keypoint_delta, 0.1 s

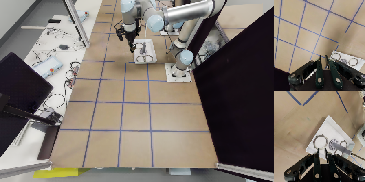R 34 787 1149, 21 94 -27, 62 -35 -70, 22. L -19 596 673, 8 100 -3, -38 6 92, 18. Camera 914, 3 88 47, 100 -3 0

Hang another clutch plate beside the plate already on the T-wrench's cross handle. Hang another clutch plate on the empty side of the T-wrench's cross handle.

R506519481472505532485516527 L500500500502500496498501504
